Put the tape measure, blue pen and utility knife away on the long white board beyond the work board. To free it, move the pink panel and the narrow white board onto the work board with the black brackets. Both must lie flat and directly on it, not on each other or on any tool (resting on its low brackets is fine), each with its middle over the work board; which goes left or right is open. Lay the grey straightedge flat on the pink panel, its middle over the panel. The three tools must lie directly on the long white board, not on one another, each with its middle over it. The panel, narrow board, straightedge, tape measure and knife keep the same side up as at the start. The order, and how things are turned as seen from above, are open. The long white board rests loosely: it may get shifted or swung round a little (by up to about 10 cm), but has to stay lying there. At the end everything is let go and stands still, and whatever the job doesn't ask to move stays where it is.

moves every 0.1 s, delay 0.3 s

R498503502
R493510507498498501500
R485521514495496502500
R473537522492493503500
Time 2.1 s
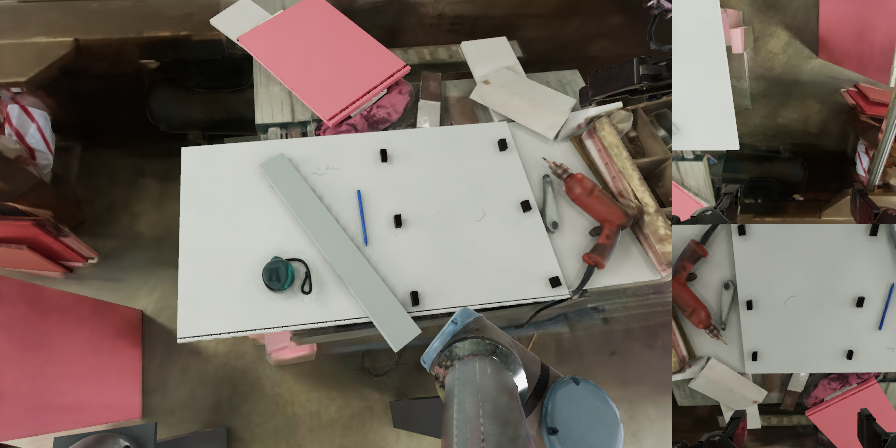C564 R596591342494588548401500487087 L393593315494589545401500486087

R458553529489490503500
R442569532486488503500
R424584532484485502500
R406597527482484500500
R423579519486487499500
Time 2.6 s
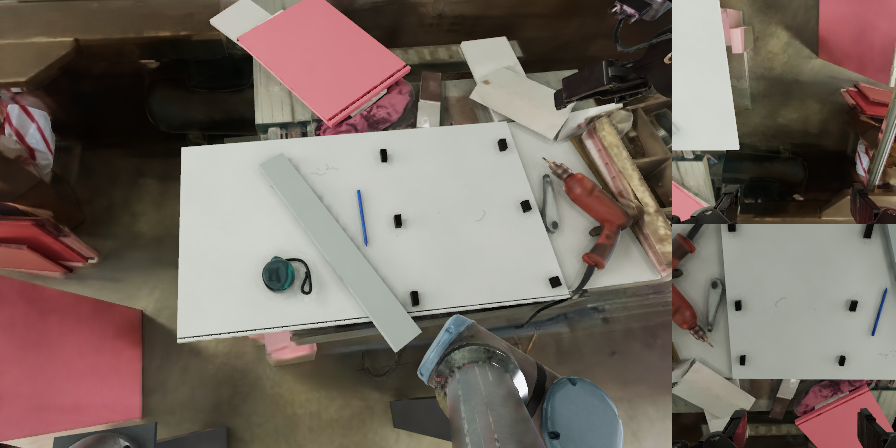C564 R590598346490590542402497482087 L393593315494589545401500486087

R412586510485486497500
R402594498485485495500
R420576495488488496500
R409586484488486494500
R403592471488486492500
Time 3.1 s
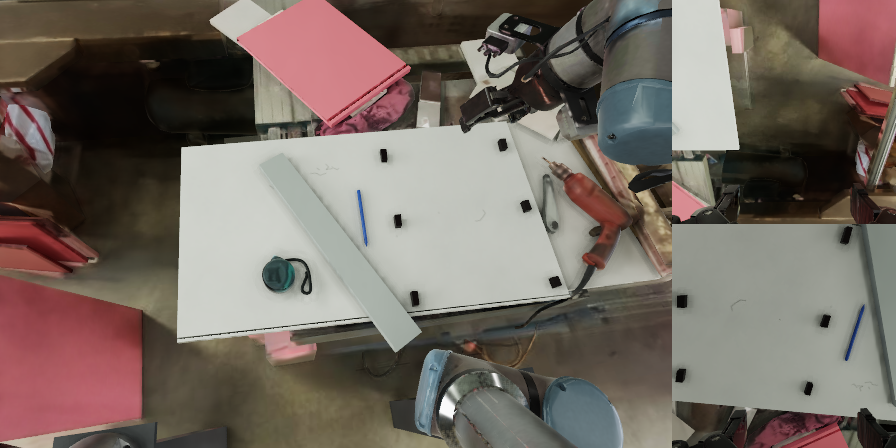C564 R564626355484596523406493467087 L393593315494589545401500486087

R423574473491488493500
R418581462491487492500
R420582452491487491500
R421585444492487490500
R440566454494490492500
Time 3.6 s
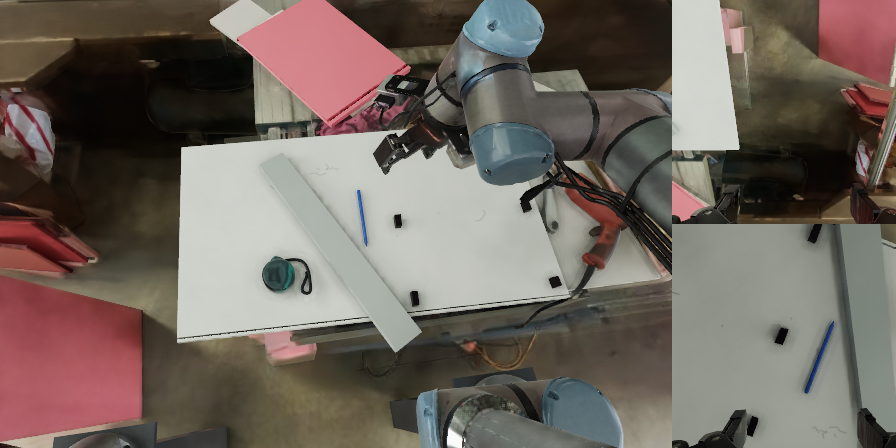C564 R539649350488599511410494456087 L393593315494589545401500486087

R448560453495490492500
R458550458496492493500
R468540465497493494500
R478528475498495496500
R487517484499497497500
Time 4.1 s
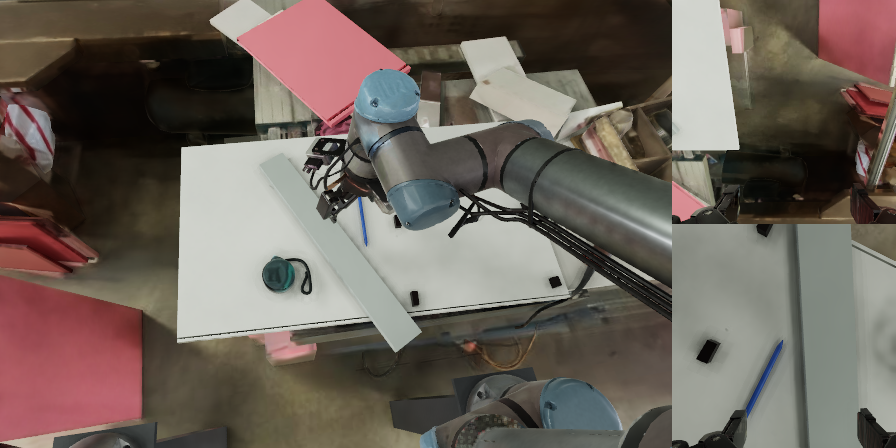C564 R517672335496600502417498445087 L393593315494589545401500486087

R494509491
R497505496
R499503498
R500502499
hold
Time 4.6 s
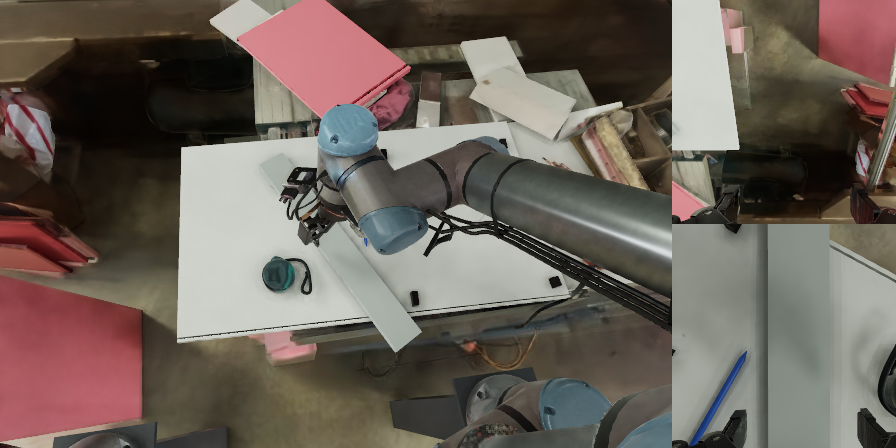C564 R512678330500600500419500442087 L393593315494589545401500486087

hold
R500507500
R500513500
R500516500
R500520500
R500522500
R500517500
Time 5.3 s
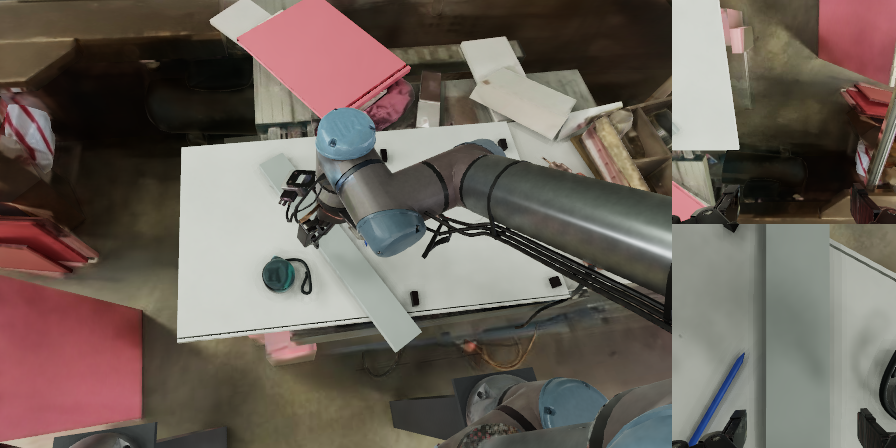C564 R511680329500600500419500442087 L393593315494589545401500486087

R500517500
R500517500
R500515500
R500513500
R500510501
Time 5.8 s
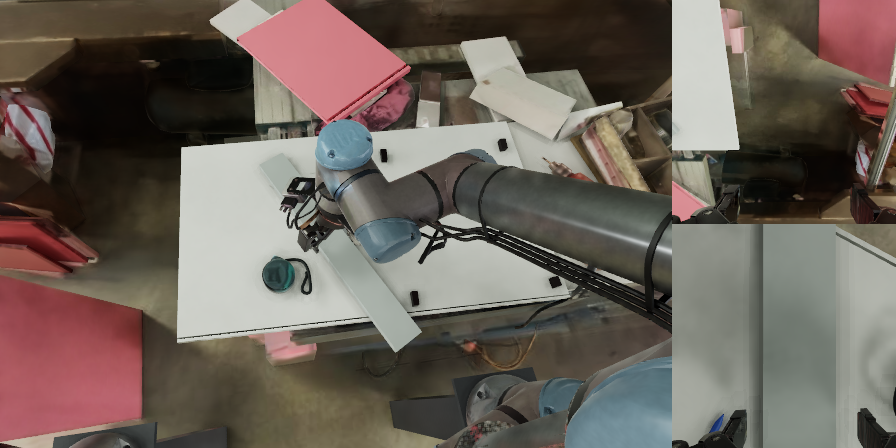C564 R511686329500600500419500442087 L393593315494589545401500486087

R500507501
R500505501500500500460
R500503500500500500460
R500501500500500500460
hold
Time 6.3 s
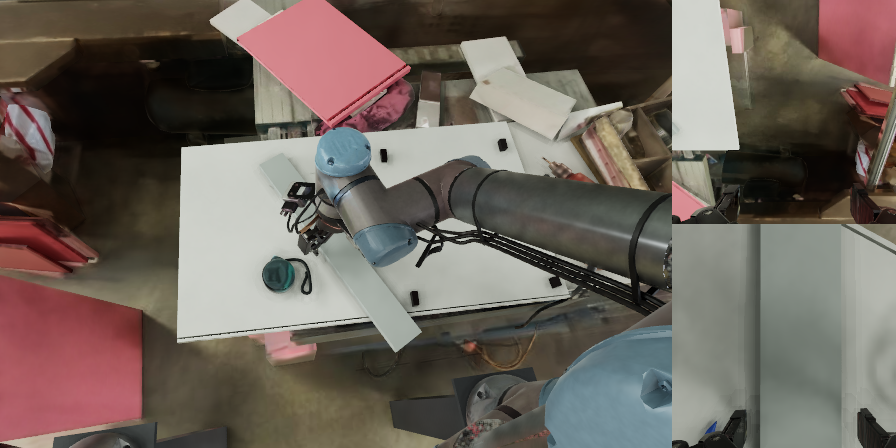C564 R511689329500600500419500442087 L393593315494589545401500486087

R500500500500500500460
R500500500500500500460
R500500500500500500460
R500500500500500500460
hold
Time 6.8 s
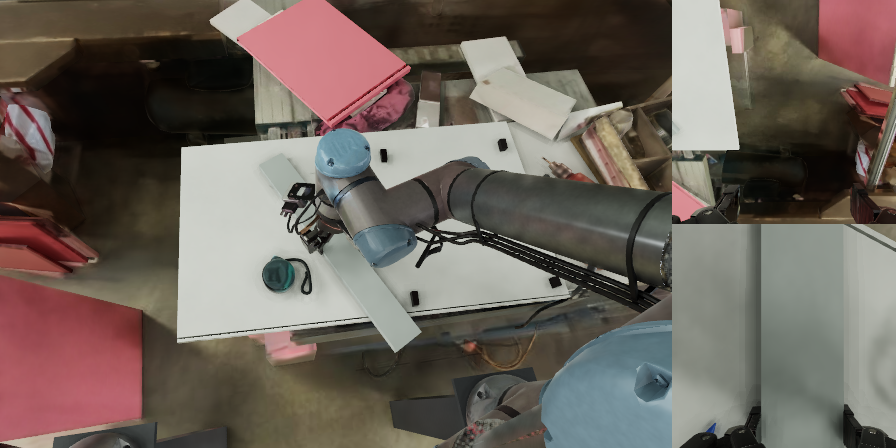C564 R512690329500600500419500442063 L393593315494589545401500486087

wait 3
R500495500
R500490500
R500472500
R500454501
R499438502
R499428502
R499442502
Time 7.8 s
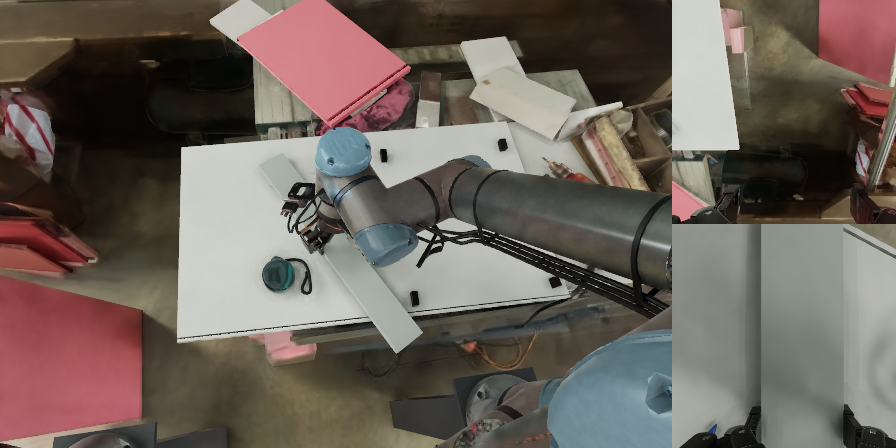C564 R512688329500600499419500442063 L393593315494589545401500486087

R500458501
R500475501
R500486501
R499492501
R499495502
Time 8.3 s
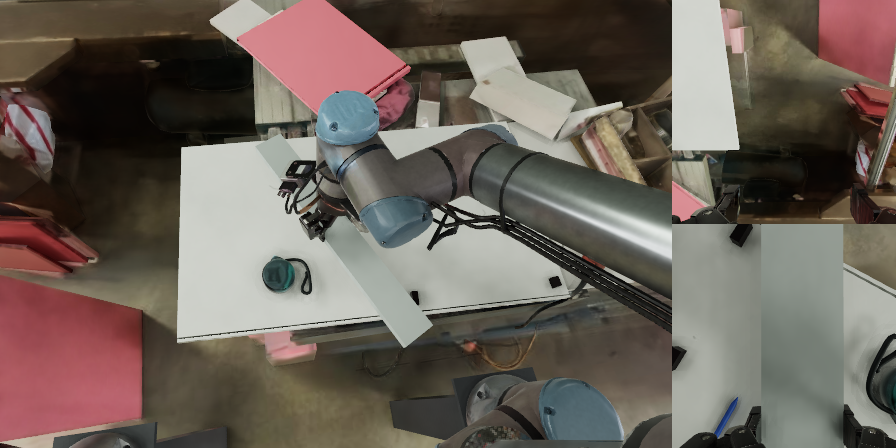C564 R512671329500600499419500442063 L393593315494589545401500486087

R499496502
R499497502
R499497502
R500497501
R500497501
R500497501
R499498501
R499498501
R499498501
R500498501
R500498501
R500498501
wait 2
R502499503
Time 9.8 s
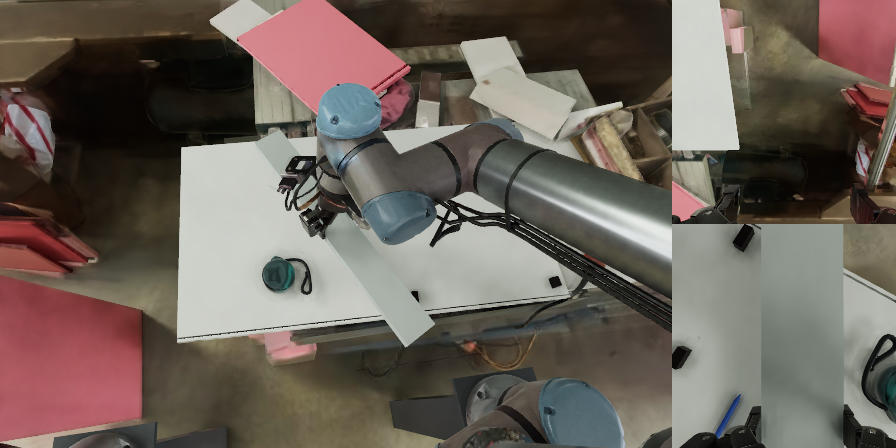C564 R512669329500600500419500442063 L393593315494589545401500486087

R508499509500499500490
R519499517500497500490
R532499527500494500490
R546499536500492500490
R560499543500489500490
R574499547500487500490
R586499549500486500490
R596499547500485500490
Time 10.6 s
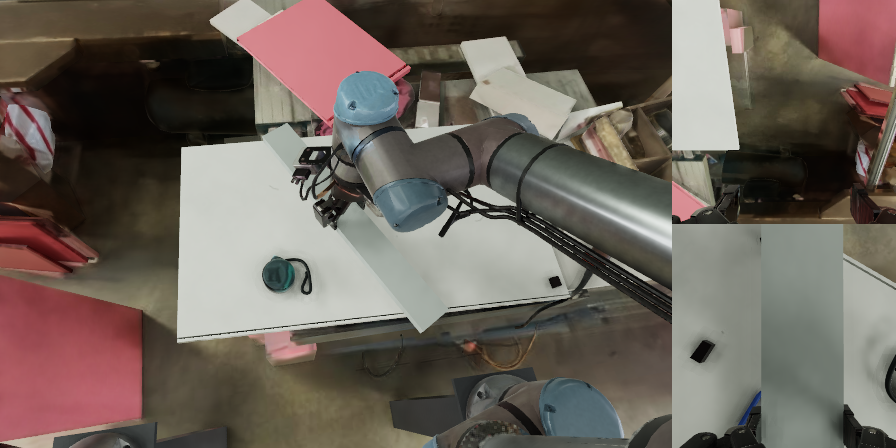C564 R519668335500600500421500438063 L393593315494589545401500486087

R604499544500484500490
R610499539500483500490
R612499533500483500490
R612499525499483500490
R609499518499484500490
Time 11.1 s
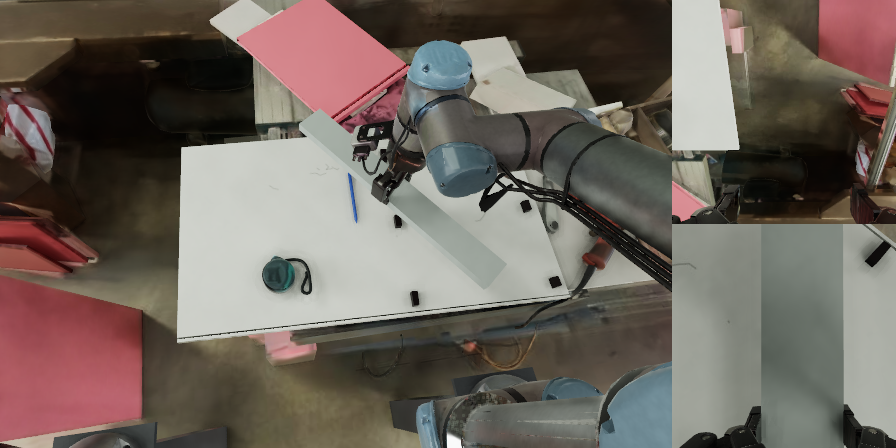C564 R544667350500600500431500427063 L393593315494589545401500486087

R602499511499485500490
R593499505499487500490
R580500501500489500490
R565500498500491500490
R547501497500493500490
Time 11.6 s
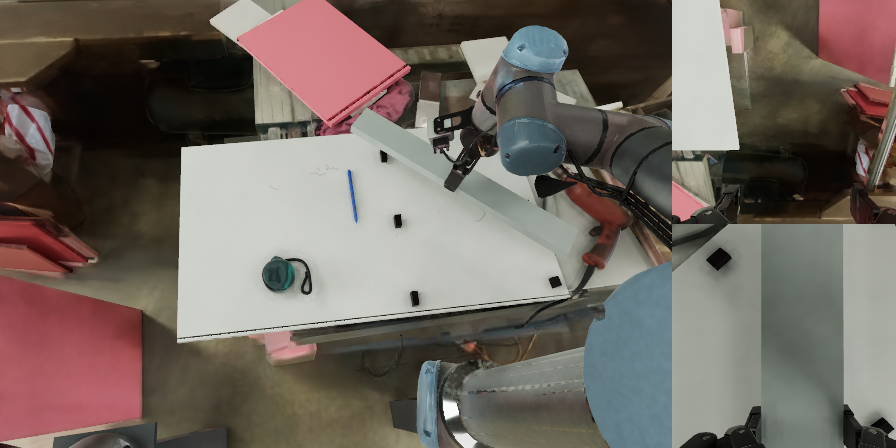C564 R577667358500600500445500417063 L393593315494589545401500486087

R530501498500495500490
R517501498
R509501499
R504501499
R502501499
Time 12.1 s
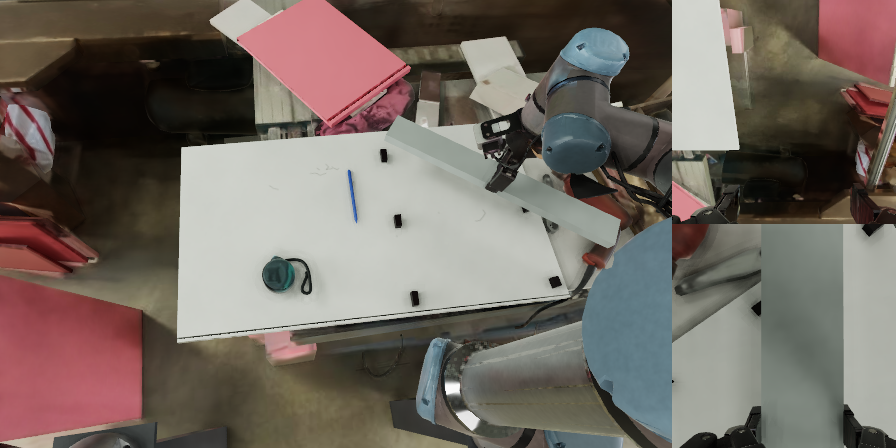C564 R596666358500600500452500412063 L393593315494589545401500486087

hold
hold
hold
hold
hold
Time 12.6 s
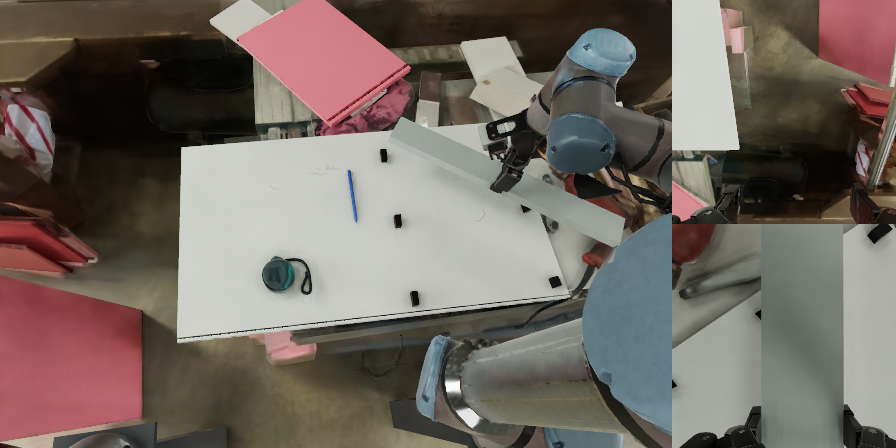C564 R598666357500600500453500411063 L393593315494589545401500486087

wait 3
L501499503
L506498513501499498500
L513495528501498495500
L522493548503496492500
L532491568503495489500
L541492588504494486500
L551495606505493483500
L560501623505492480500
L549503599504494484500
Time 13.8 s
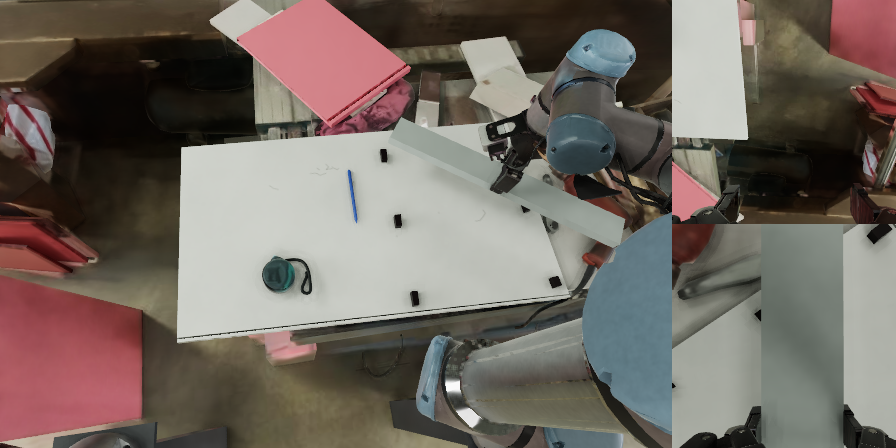C564 R598666357500600500454500411063 L397592325498588547402506483087

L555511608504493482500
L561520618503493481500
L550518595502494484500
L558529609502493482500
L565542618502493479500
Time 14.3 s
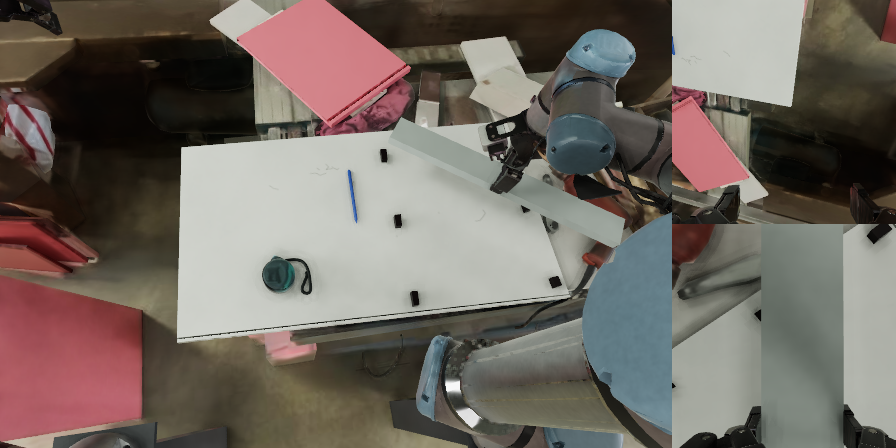C564 R598666357500600500453500411063 L415593360511585551406526476087

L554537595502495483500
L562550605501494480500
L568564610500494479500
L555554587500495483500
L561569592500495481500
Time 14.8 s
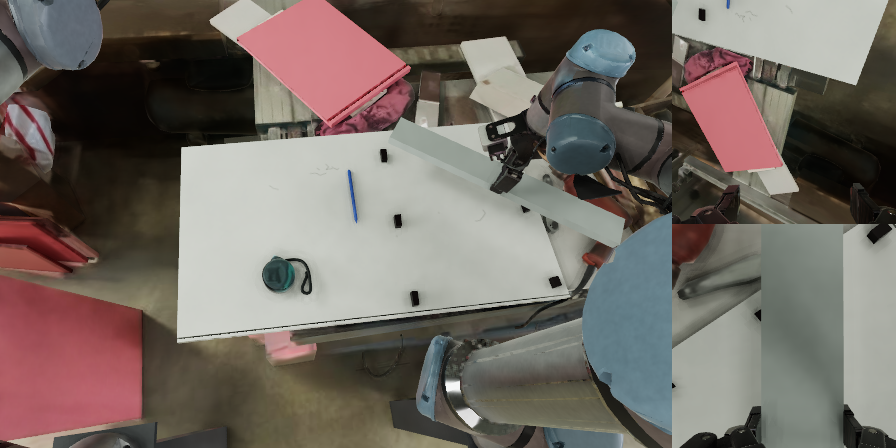C564 R598666357500600500453500411063 L431601389522582553414542471087

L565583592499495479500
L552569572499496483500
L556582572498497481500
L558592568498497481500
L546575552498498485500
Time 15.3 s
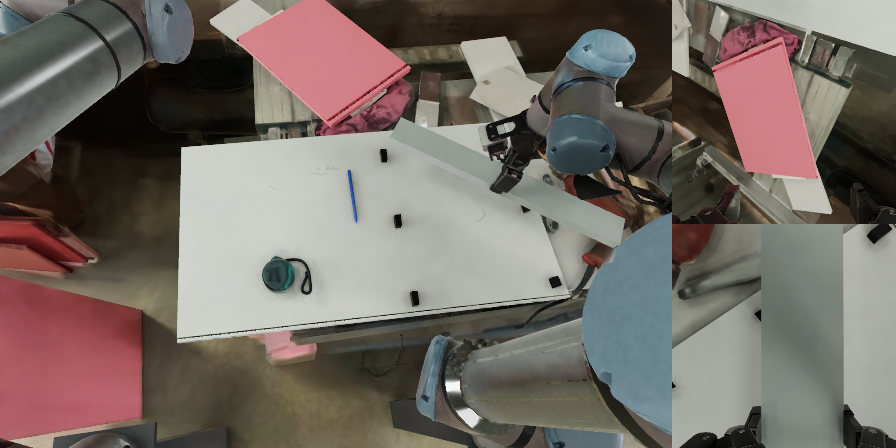C564 R598666357500600500453500411063 L449620418535576555426558466087

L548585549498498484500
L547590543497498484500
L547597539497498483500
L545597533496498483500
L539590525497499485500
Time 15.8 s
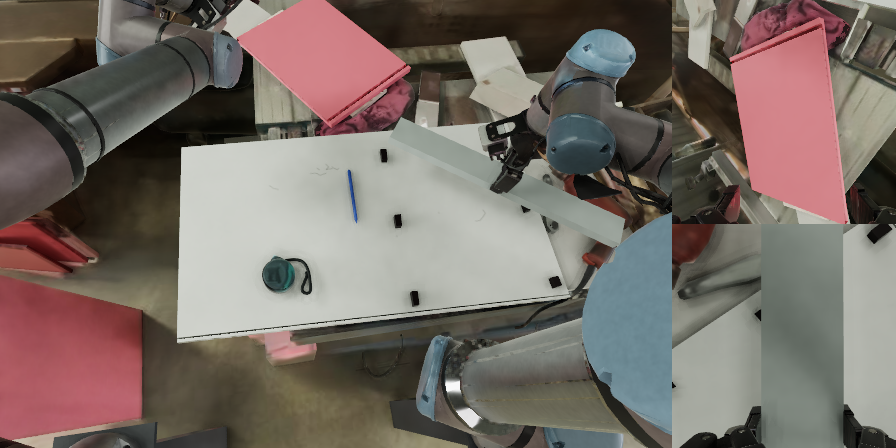C564 R598666357500600500453500411063 L465644437546570555439570463087

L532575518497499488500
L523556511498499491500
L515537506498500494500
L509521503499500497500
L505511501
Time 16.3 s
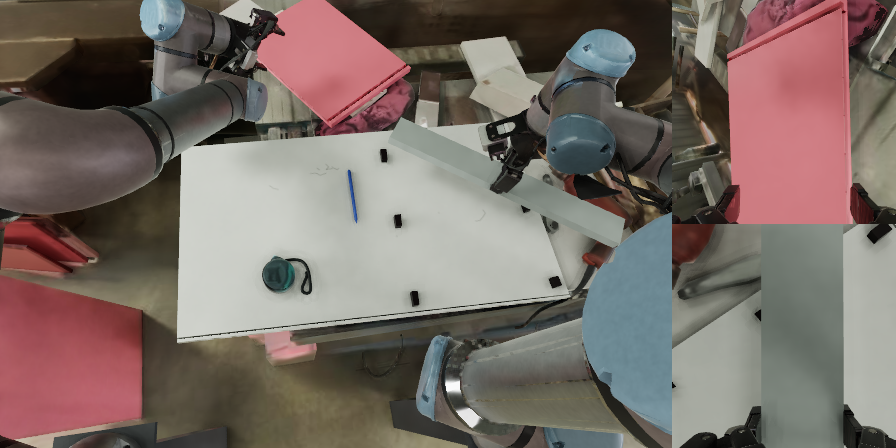C564 R598666357500600500453500411063 L477671446556563553451577459087

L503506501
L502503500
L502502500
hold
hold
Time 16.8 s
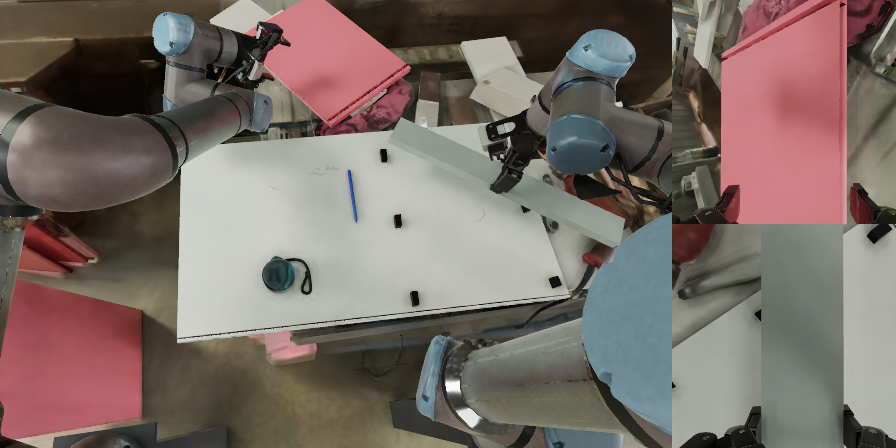C564 R598666357500600500453500411063 L479678447558562553454579458087

hold
L501507500500500500465
L501513501500500500465
L501518501500500500465
L500516501
L501517501500500500477
L501518501500500500492
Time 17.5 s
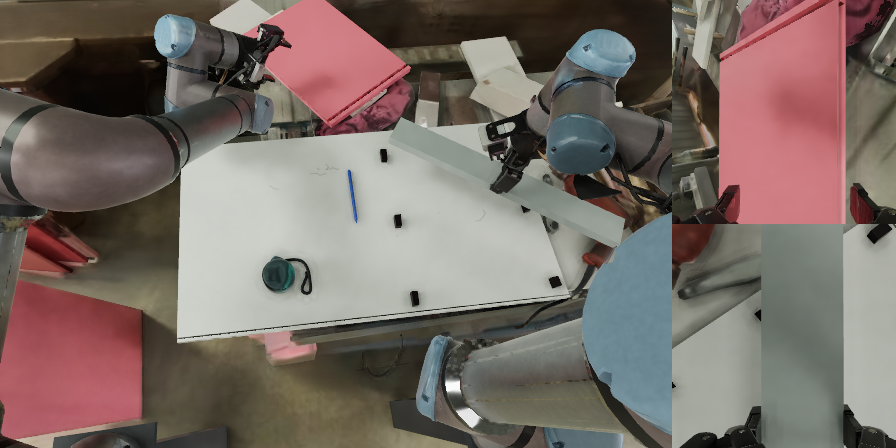C564 R598666357500600500453500411063 L480679447558562553454579458081

L501521501
L500517501
L502518503
L503518504
L504515504
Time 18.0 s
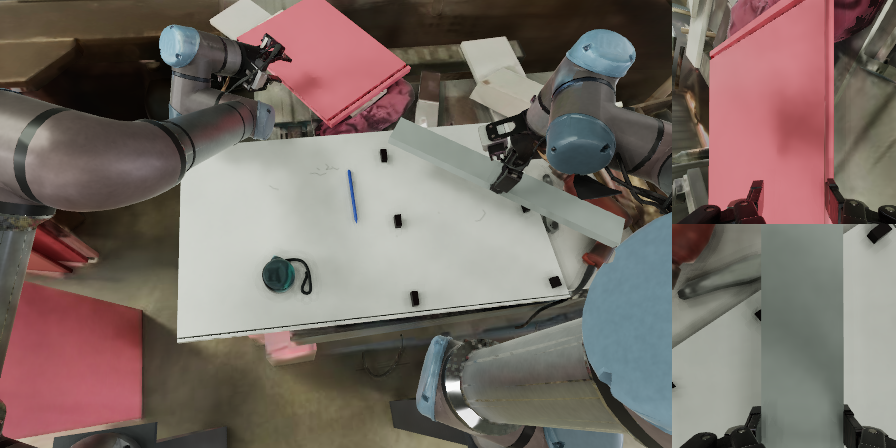C564 R598666357500600500453500411063 L480686448558562552454579458052

L506514506
L507512507
L509511509
L510510510
L509509509
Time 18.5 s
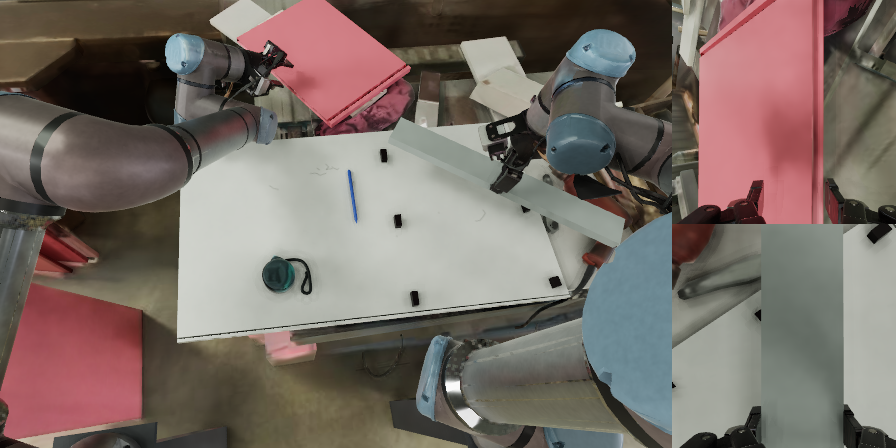C564 R598666357500600500453500411063 L481690449558562552454579458052

L508507508
L506505506
L505503505
L503496503502500498500
L503489503503500496500
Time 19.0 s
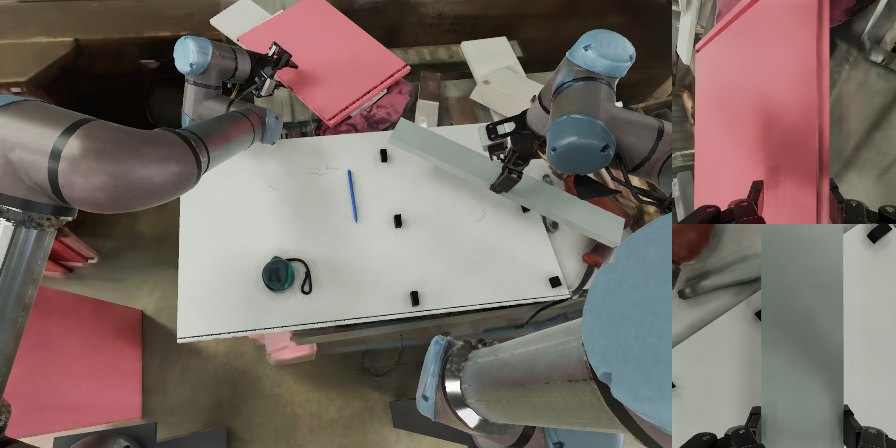C564 R598666357500600500453500411063 L484693451558562553454579459052

L502482502505500494500
L502478502506500493500
L501476502507500493500
L500476502507499493500
L500476501507499493500
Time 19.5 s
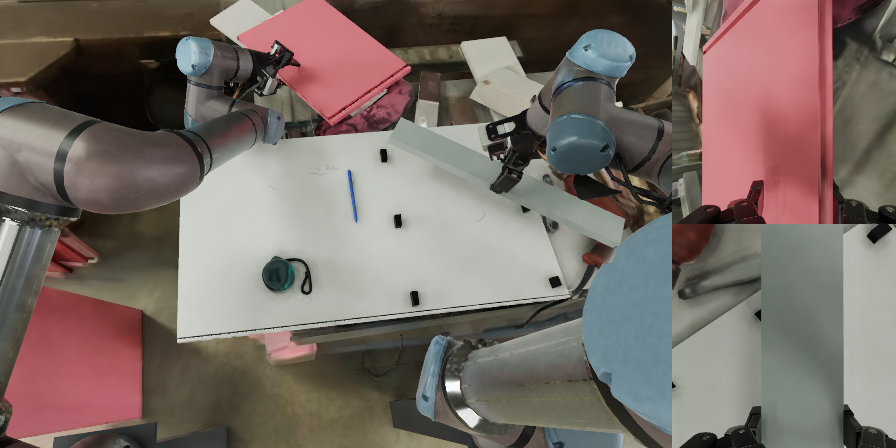C564 R598666357500600500453500411063 L486691452560559554456581460052

L500475501507500493500
L499479501505500494460
L499482501503500496460
L498486501502500498460
L498488501
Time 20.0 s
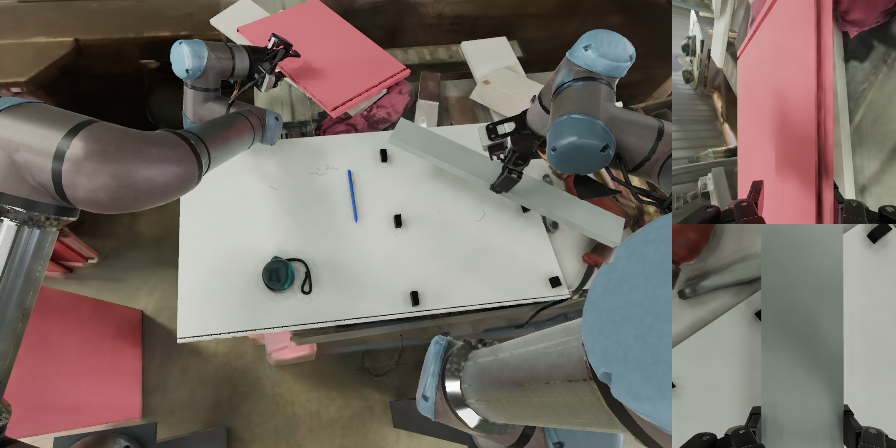C564 R598666357500600500453500411063 L486684453564550558463586466052

L499489501501500499460
L499491501501500499474
L498486500500500500477
L498479500500500500477
L498463501500500500477
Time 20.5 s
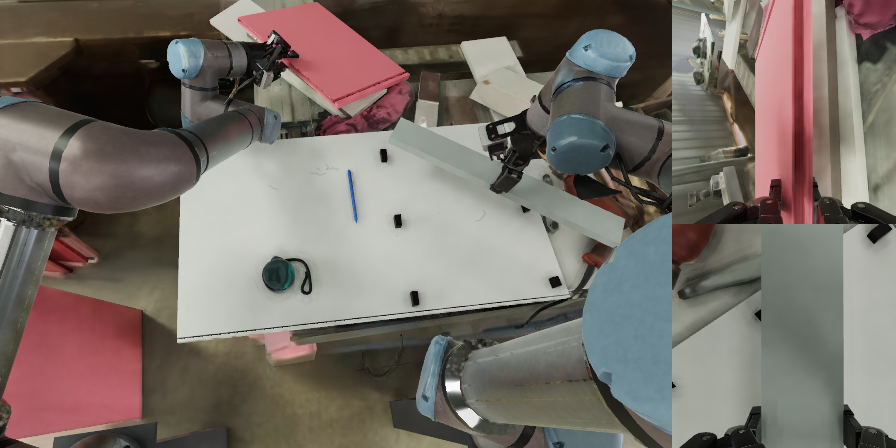C564 R598666357500600500453500411063 L486681453565548559465588468023

L499450501
L499439501500500500479
L499432501500500500480
L500428501500500500482
L500426501501500500483
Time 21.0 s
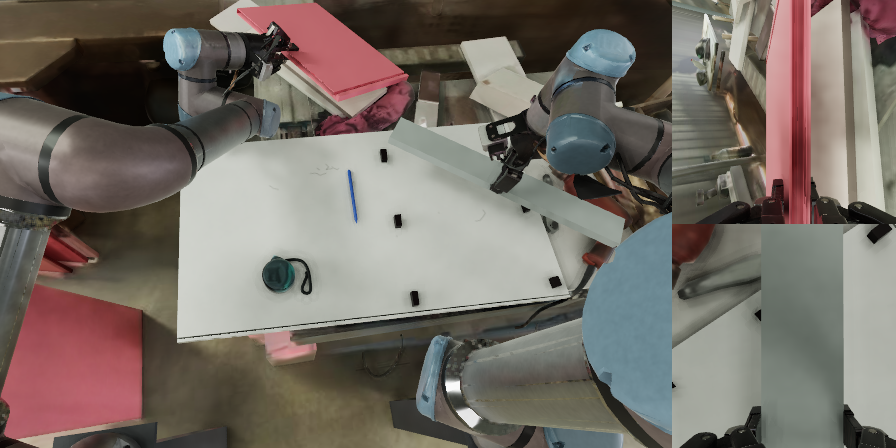C564 R598666357500600500453500411063 L487673453566547559465588468019

L500424502501500500483
L501422502501500500483
L500439502
L500457501
L500473500
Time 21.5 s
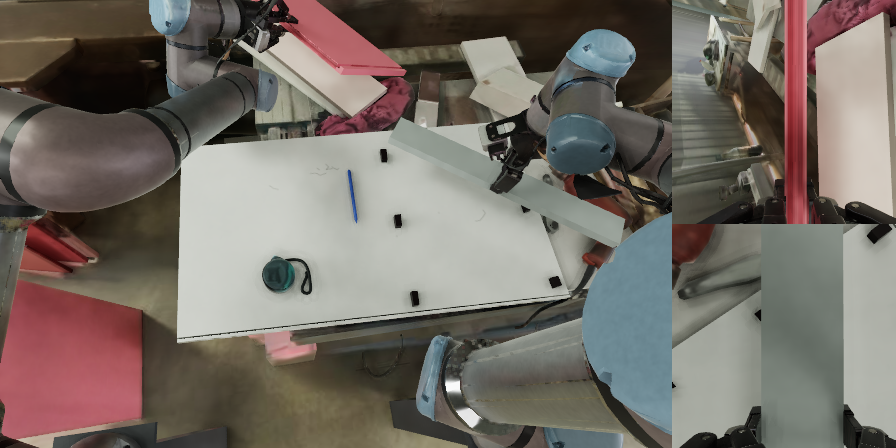C564 R598666357500600500453500411063 L487652454565548559465588468016

L500483500
L500489500
L500491500
L500492500
L500493500
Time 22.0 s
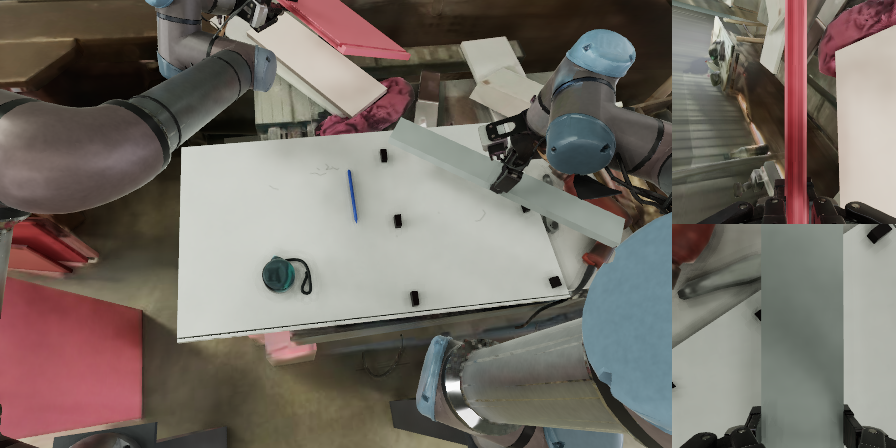C564 R598666357500600500453500411063 L487643454565548559465588467016

L500493500
L500494500
L500495500
L500497500
hold
L498501498
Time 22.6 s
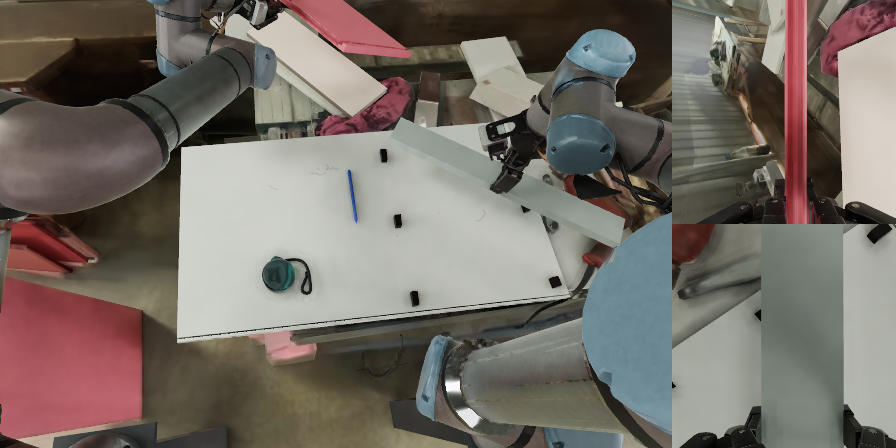C564 R598666357500600500453500411063 L487641454565548559465588468016

L492502493
L484503485
L473505473
L462506461
L453507448
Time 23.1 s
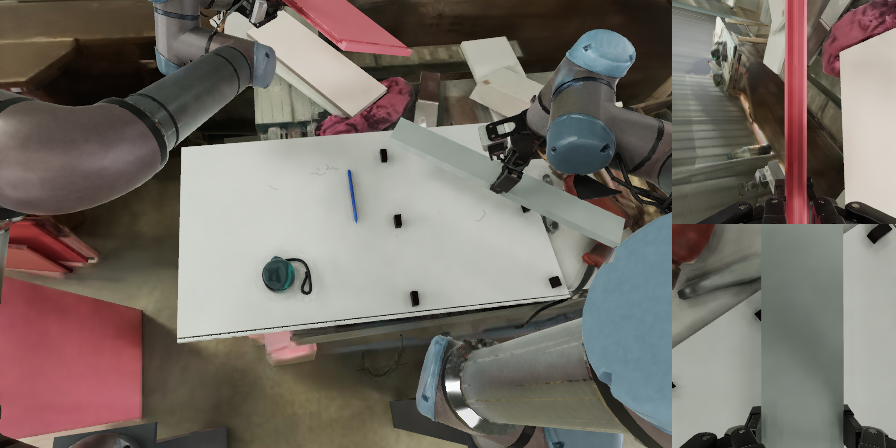C564 R598666357500600500453500411063 L486640453566547559465588468016

L445508434
L439509421
L436510407
L434511396
L435512386
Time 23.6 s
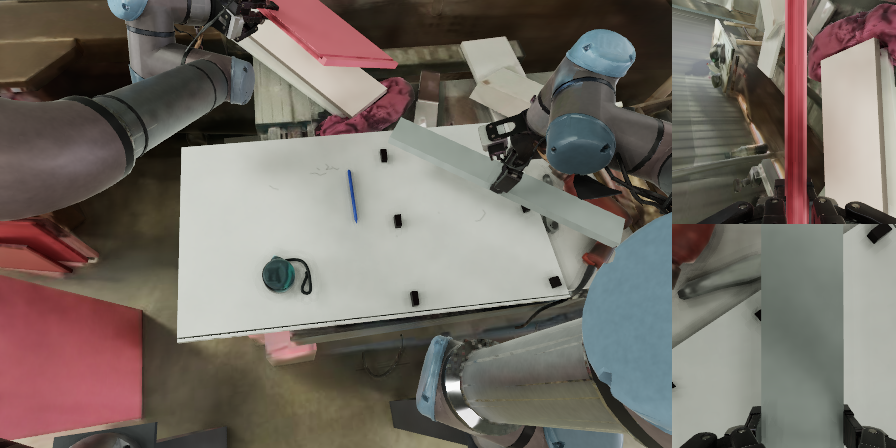C564 R598666357500600500453500411063 L474641439565547559465588468016

L451510410
L454511405
L456511401
L456511393
L458511389
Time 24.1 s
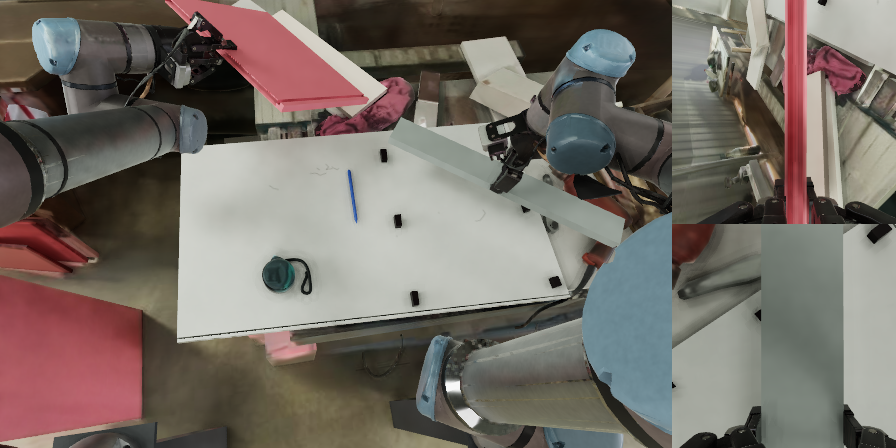C564 R598666357500600500453500411063 L457644412565547559465588468016

L463511392
L469510402
L476509417
L483507438
L489506459
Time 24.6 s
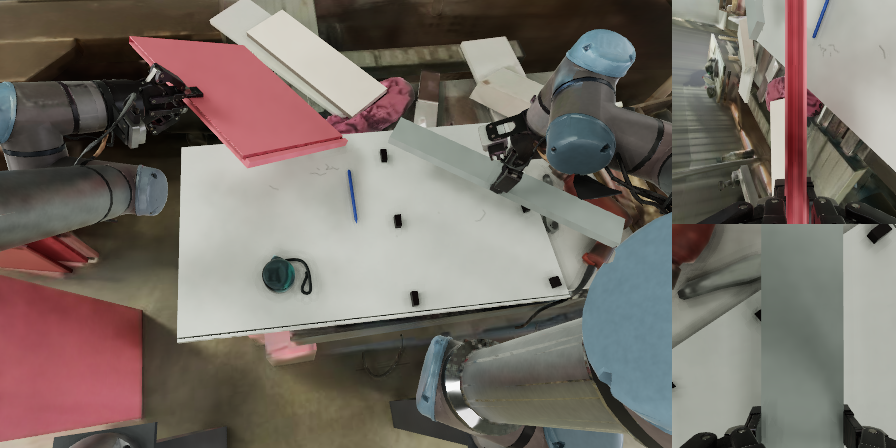C564 R598666357500600500453500411063 L444646382565547559465588468016

L493504476
L496503487
L498503494
L498502497
L499502498
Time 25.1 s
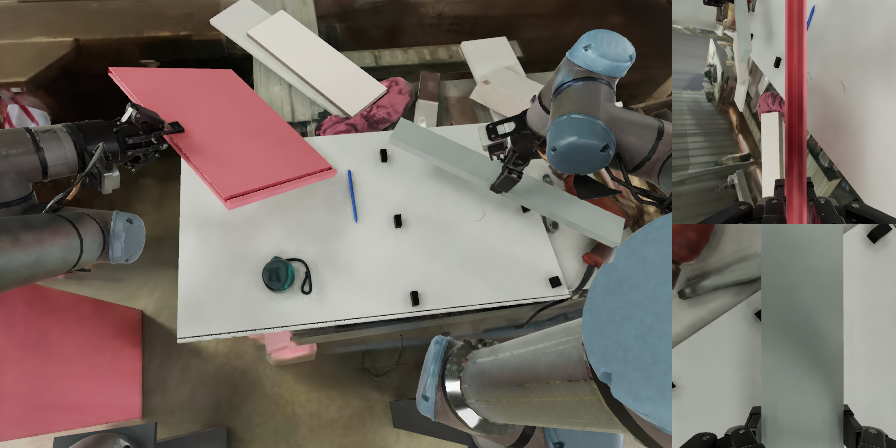C564 R598666357500600500453500411063 L439648364565547559465588468016

L499502498
L499502498
L499503499
L496507496
L494512494
L491516492
L490520490
L491517492
L491518491
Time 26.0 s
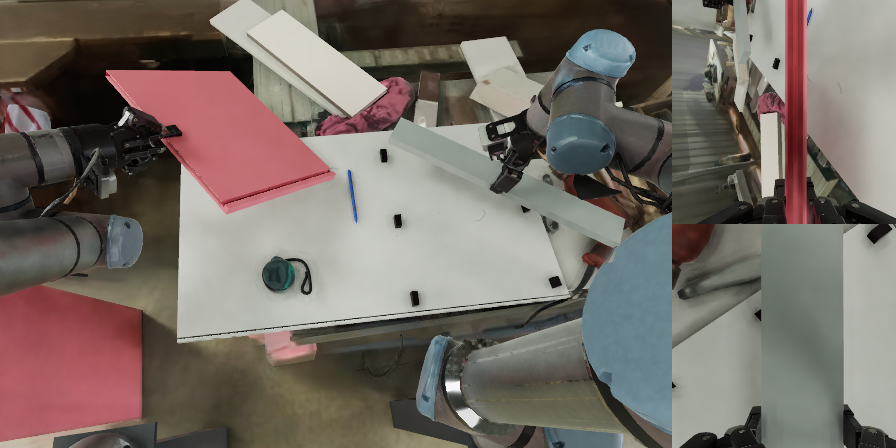C564 R598666357500600500453500411063 L438648363565547559465588469016

L491519491
L490521491
L490522490
L491518492
L491519491
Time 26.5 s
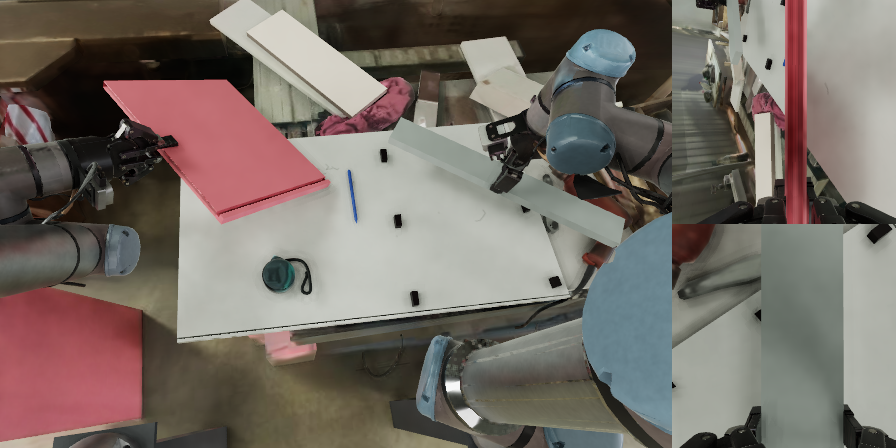C564 R598666357500600500453500411063 L435653360565547559465588469016

L491520491
L491522491
L490523490
L492520492
L492521492
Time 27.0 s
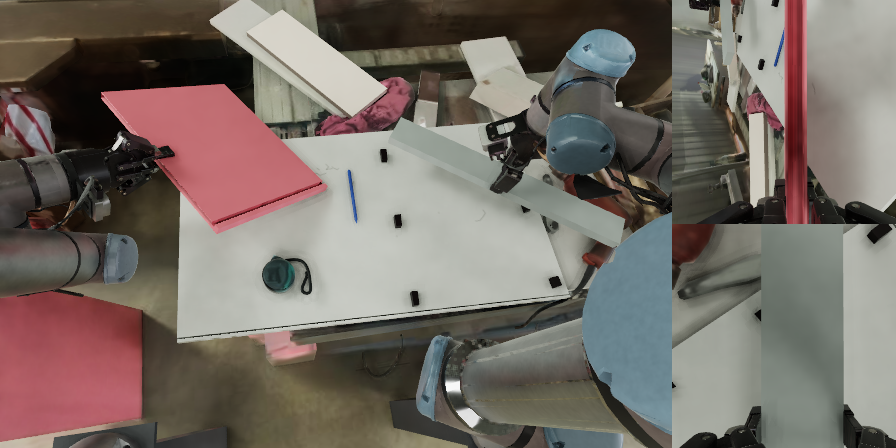C564 R598666357500600500453500411063 L432658358566547559465588469016

L492522493
L492524492
L491526492
L493522493
L493523493
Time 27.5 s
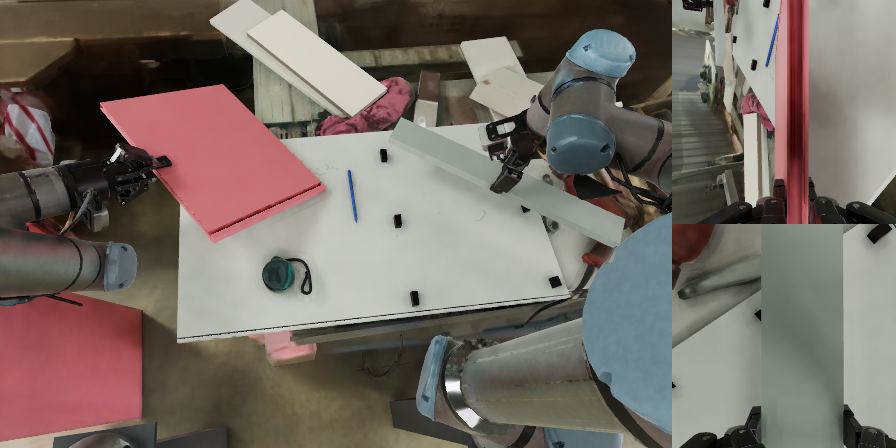C564 R598666357500600500453500411063 L430663356566547559465588469018

L493524494
L493525494
L493527494
L494523494
L495523495
